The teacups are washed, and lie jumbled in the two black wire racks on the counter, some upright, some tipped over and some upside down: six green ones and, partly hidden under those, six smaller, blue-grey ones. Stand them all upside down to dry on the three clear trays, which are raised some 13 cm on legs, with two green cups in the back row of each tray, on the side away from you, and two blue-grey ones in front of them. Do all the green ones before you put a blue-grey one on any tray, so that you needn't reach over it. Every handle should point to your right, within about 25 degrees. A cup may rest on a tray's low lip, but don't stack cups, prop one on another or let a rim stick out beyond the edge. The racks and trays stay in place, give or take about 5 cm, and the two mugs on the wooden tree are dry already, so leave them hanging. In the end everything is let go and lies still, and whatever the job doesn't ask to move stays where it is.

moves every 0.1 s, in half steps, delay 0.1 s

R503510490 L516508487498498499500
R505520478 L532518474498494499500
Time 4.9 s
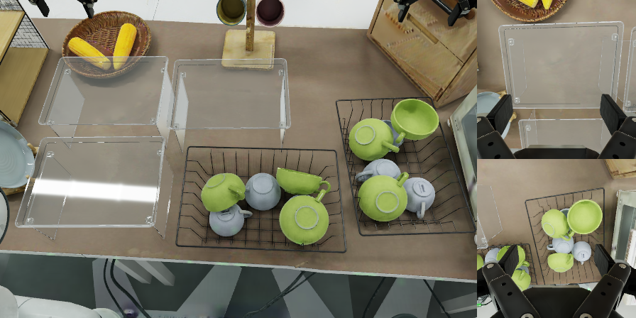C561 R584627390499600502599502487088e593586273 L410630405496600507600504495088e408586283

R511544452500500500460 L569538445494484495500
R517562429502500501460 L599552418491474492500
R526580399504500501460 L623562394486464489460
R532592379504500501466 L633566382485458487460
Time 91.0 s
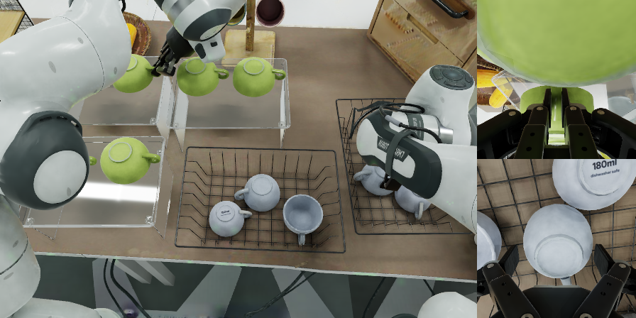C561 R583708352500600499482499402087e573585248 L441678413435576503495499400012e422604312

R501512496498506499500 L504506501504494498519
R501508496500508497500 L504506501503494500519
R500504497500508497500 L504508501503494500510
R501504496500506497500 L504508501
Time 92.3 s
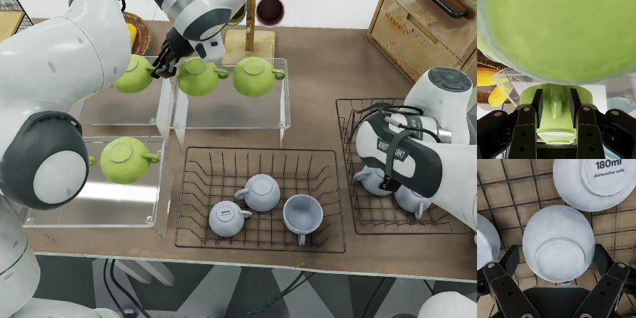C561 R583709352500600499482499402084e574584249 L441678413435576503496501400031e422604312

R499500494498506499460 L518484500
R499500494498506499460 L537454496500498497500
R499500494498506499460 L549426494498498496500
R499486494498506499490 L566424445488504474540
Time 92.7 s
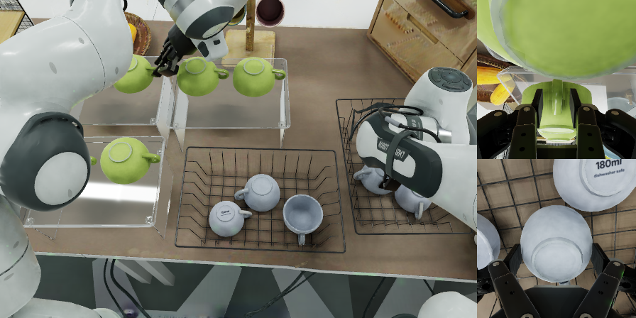C561 R583709352500600499482499402081e574585249 L443675413436576504496502400031e423603311

R499470494498506499490 L578434399477510453540
R499438494498506499490 L571460357473516439540
R498406493498506499490 L554478337474518434540
R482376500500474500490 L539504327480520437532
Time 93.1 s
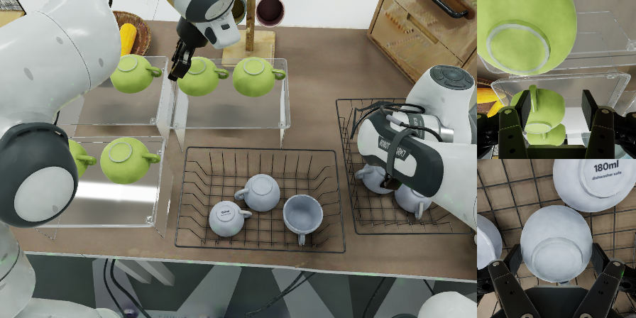C561 R584707352500600498481498402081e573585248 L457666401455589498493494400062e422598303

R462362505500444500490 L529524320484520438520
R435366513502408501490 L528540315488520439508
R417376519500388500490 L526550311493520440500
R403390526499376502490 L525558313497518441500
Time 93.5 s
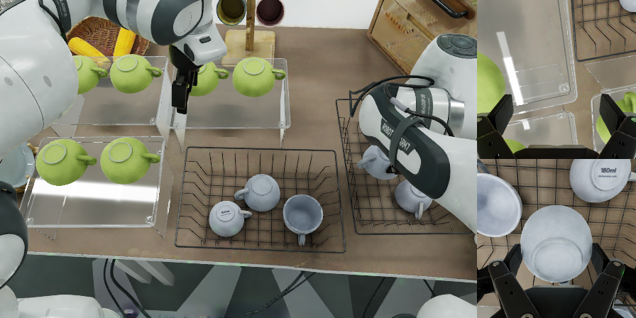C561 R579690355501600500510500400081e571585242 L467668376489599489480487403088e417587280

R396398531497370503490 L523564314501516442500
R390408539495368503490 L528574321505516444500
R388414545493368505490 L534582326506516448500
R384422550492368504490 L540596341507514457500
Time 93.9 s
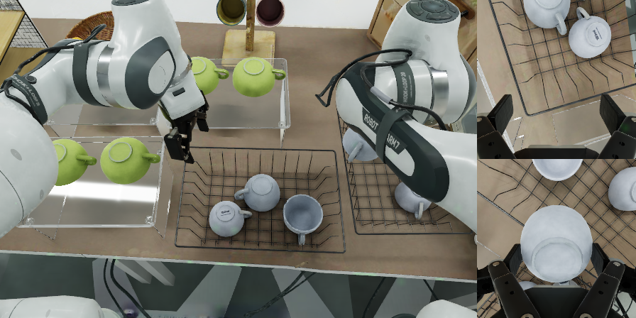C561 R564676360502600503568500427081e574585242 L473677350518597483469490406088e417584253

R381426553492366504490 L544608355509512464500
R377432554492366504490 L539606400508508478500
R373436556490366502490 L532598439507504488500
R370442557490366502490 L524572473507502495500
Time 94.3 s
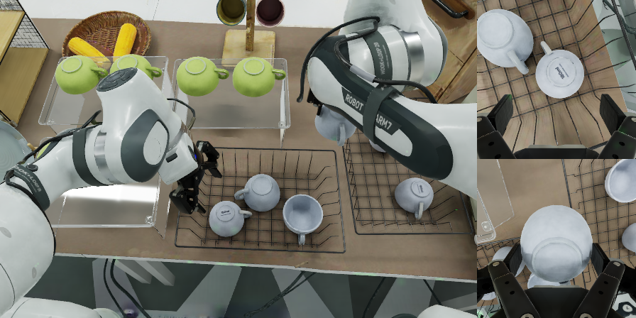C561 R547666367502600504599499485081e580583251 L480692330534593484463497407088e414587238

R369448558490366502490 L525552489
R368458560490366502490 L523530498
R369466561490366502490 L521518499
R371494562490374502490 L520510501
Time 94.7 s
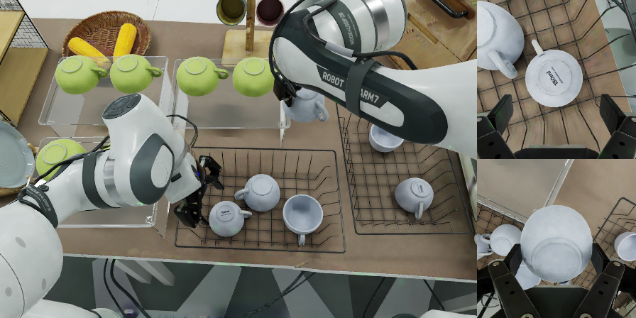C561 R528659375502600504586496551081e585585268 L481699327535593486464499407088e414587238

R372518561490382502490 L518508500
R409550544490420502490 L518506500
R443574528490454502490 L518506500
R474566512492478501490 L518506500
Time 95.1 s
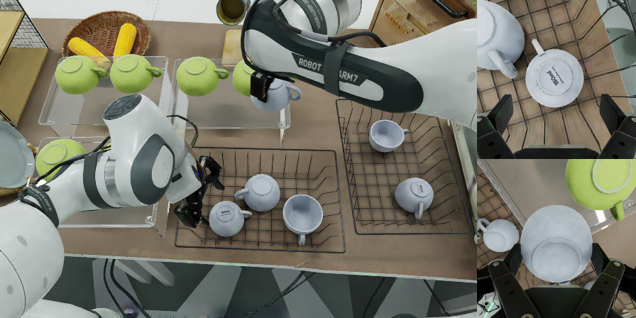C561 R513663383500600503549497587081e586592285 L481699327535593486464499407088e414587238

R486546507496488502490 L518506500
R489520504500492500490 L520506498
R489504501503494500490 L517506498
R491498498 L513504500
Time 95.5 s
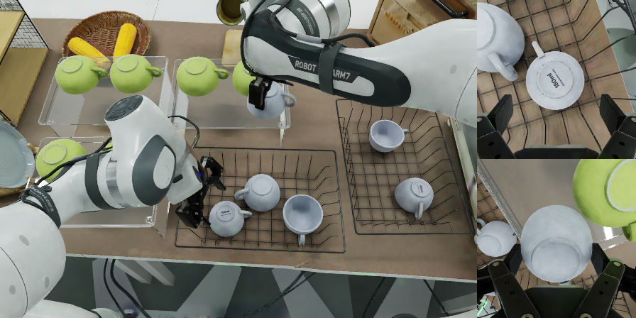C561 R511671384499600499544502590081e587595292 L482700327535593486464500407088e414587238

R491496498 L509500502
R493498499 L509500502
R493498499 L509498502
R494498498 L509498502
R494498498 L509498502
R494498498 L509498502
R494498498 L509498502
R494498498 L509498502
R496498499 L509498502
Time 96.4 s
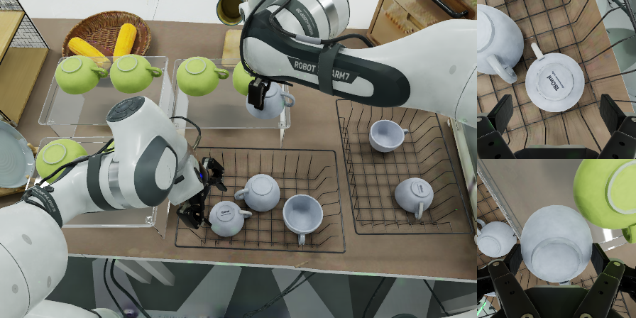C561 R510671384499600499543501590081e587595292 L482700327535593486463500407088e414587239

L506498502
L503500503
R506498502
R506498502
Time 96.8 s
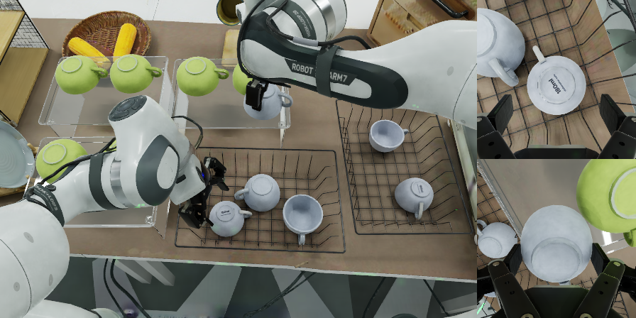C561 R509671384499600500542501591081e586595292 L483700327535592486463500407088e414586239

R504498501
R503498500
hold
hold
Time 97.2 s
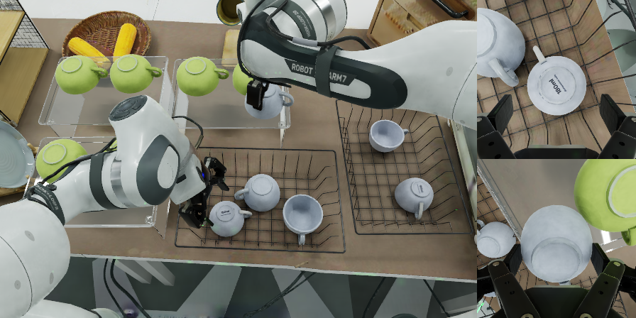C561 R510671384500600500542500591081e586595291 L483700327535592486463500407088e414586240

hold
hold
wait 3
R503512497 L503510500
R503522497500498497490 L505520497
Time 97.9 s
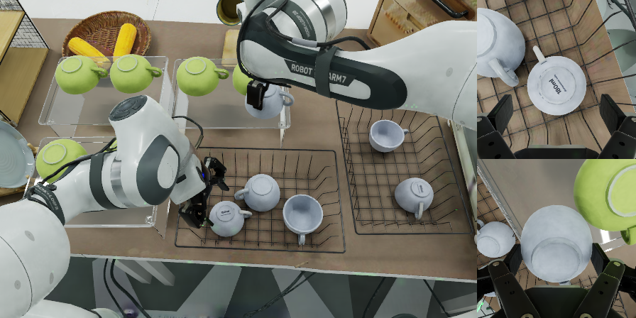C561 R510671384500600500542500591081e586595291 L483700327535592486463500407088e414586240

R501532498500496497490 L511534493
R503538500501494496490 L515546489497502500500
R500536503 L514552486
R497532503 L514552486
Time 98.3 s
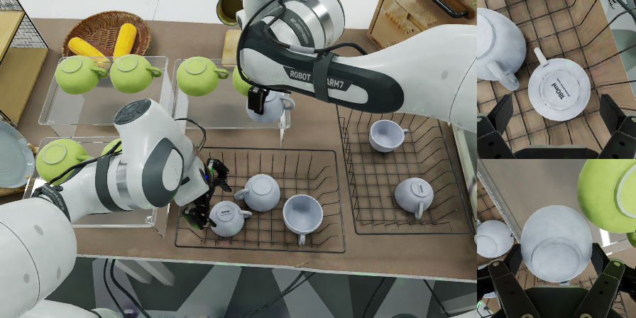C561 R511674383502600500541499591081e586595291 L485703327536592486462500407088e415586243

R496524505 L510544488
R495518503 L509536489
R493512505 L505528491
R493508505 L505524491
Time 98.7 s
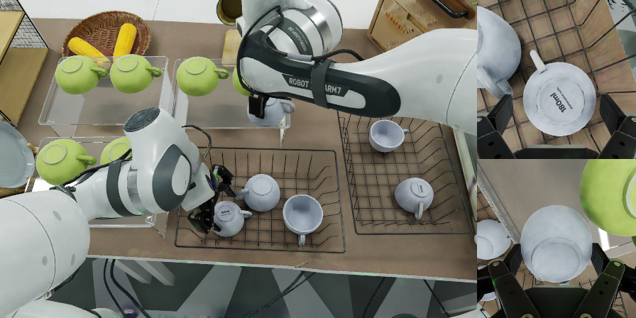C561 R511677383502600501540499592081e586595291 L487709327536592485462499408088e416585248

R493508505500500503514 L502518491
R493508505500500503506 L499514492
R495508503499500502506 L499510492
R496508505 L498508493
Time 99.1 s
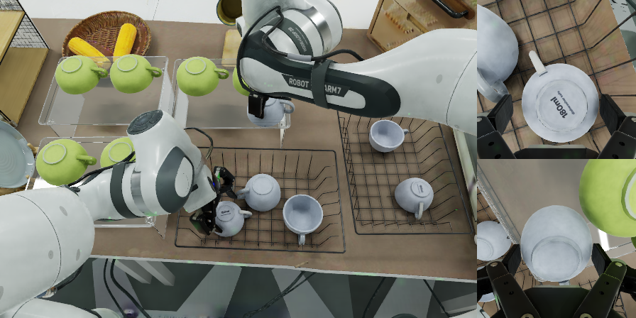C561 R511677383502600501540498592085e586595291 L488710326536592484462499408088e417585250

R497508503 L498508493
R496508502 L498508493
R496508502 L498508493
R496508502 L499508492
R496508502 L499508492
R496508502 L498506493
R496508502 L498506493
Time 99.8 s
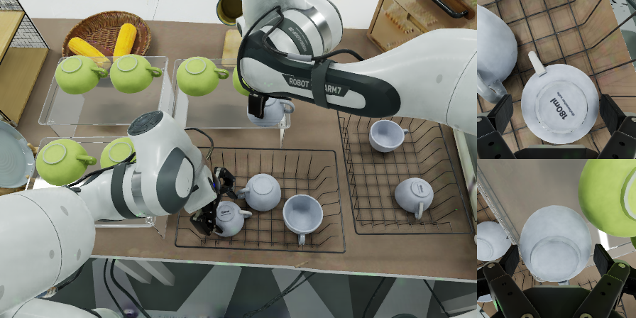C561 R511677384502600501540498592087e586595291 L488711326536592484462499408088e417585250

R496506502 L495504493502500501460
R496504502 L495502493502500501460
R496486502 L495502493502500501460
R493468502 L495502493500500500460
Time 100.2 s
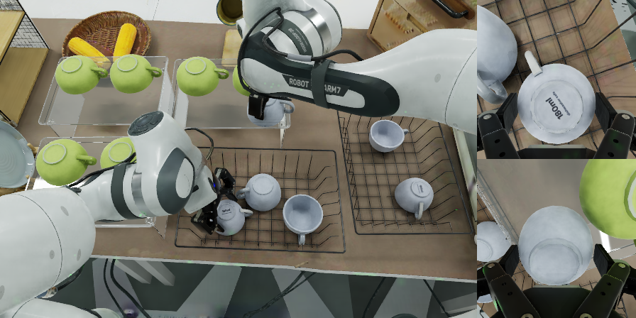C561 R511679383502600500540499592087e586595292 L488711326536592485462499408078e417585250

R494432501 L495502493500500500460
R500404497500504500500 L495502493500500500460
R550406464496528499460 L495488493
R597420432492552501460 L495472493
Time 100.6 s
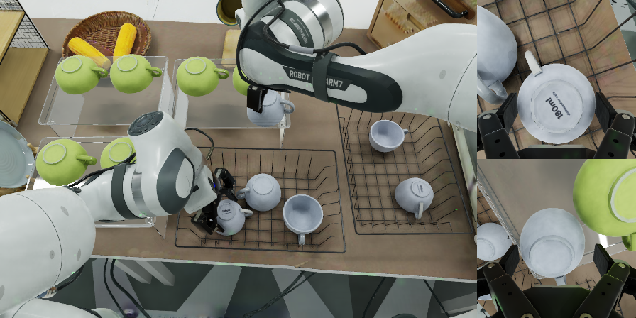C561 R510672385501600501541498591087e586594290 L488711326536592485462499408078e417585250

R640454403490570500460 L495440493
R669484386491576495467 L495406493
R681512374492574491482 L475364492499502502490
R684528371493574489489 L452334492500502503490
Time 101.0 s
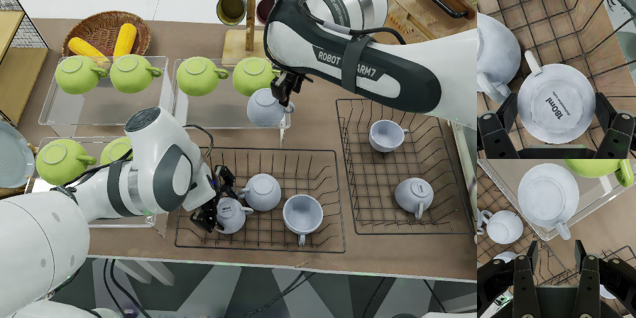C561 R526665377497600495564506577041e587588276 L488705326537592484461500408078e415585246

R681538372496572489500 L414324491501504506490
R677544376498572490500 L382326489501506506490
R670548378500570490500 L354338486501508506490
R665552382500568490500 L339352484501508506490
